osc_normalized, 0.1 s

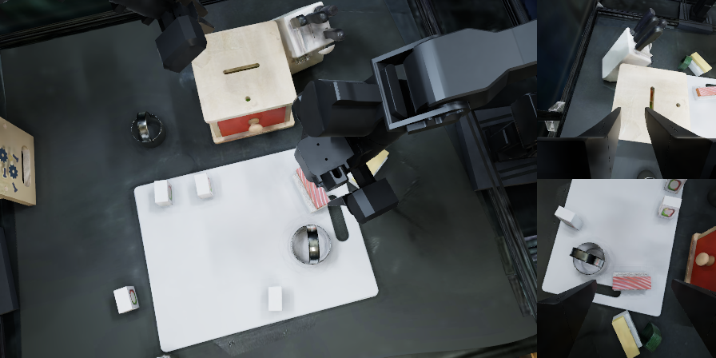R 8 -120 124, -9 40 -91, 98 21 0, 86. L 250 -9 191, 2 -59 -80, -99 -12 6, 26. Camera -119 -11 704, 23 -6 -97, -25 -97 0

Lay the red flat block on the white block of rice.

[0.001, 0.001, 0.013, 0.000, 0.000, 0.000, -1.00, -0.003, 0.000, 0.005, 0.000, 0.000, 0.000, 0.40]
